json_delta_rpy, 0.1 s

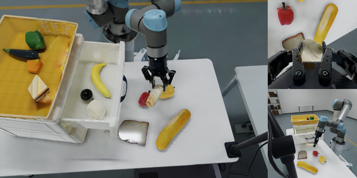R 427 425 238, 27 27 -93, -3 96 27, 47. Camera 832 501 967, -42 -21 -88, -43 90 0

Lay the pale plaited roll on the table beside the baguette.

{"arm": {"position": {"x": -5.3, "y": 9.1, "z": -23.2}, "rotation": {"roll": -1.5, "pitch": -0.1, "yaw": -0.7}, "grip": 0.08}}
